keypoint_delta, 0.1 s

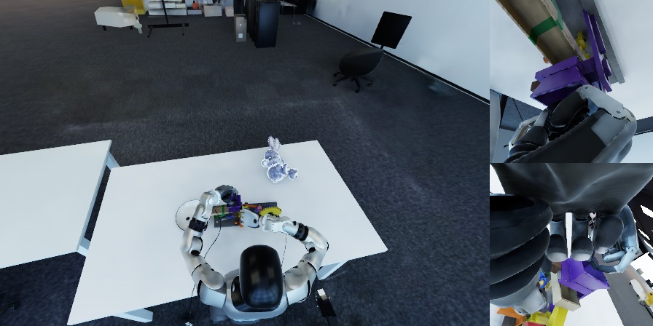R 30 857 428, 1 84 55, 100 2 -4, 23, tips 6 -79 134, 6 -114 133, 13 -77 86, 27 -80 86, 39 -82 70. L -37 840 505, 52 84 -18, 41 -6 91, 14, tips 9 79 132, 5 106 131, 10 78 86, 25 81 82, 38 84 71. Camera 1011, 1 75 66, 100 -2 0

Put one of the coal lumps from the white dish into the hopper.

R500500500495500500504500500t500499500i500501500m500500500r500500500 L504500501493501484505499511t500500500m500500500l500500500
